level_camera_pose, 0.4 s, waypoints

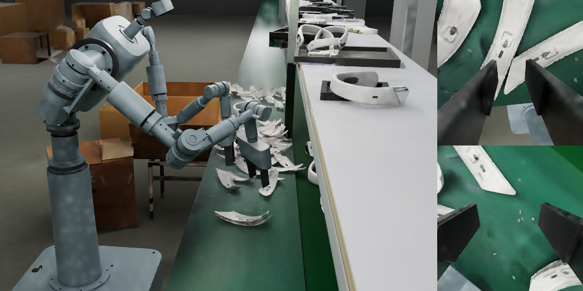R 149 763 1733, 17 95 24, 53 12 -84, 72. L 48 776 1942, 9 100 -2, -20 0 -98, 34. Camera 865, 0 34 94, 100 0 0
R537691683517595524553512416072 L512694736509600498480500402034

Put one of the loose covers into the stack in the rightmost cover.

R538692681518595525553512416072 L516694734508600497465500406066
